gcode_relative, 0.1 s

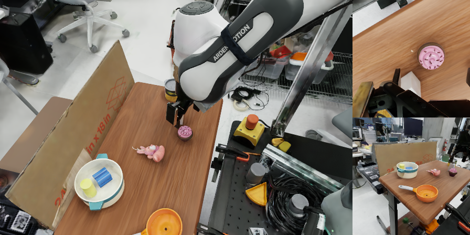R 477 -111 91, 2 1 -100, 38 93 2, 88. Camera 334 362 683, 22 -60 -77, -94 -35 0

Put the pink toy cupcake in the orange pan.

G91 G1 X0.1 Y0.3 Z-3.2 A0.1 B0.1 C-0.2 S87.7
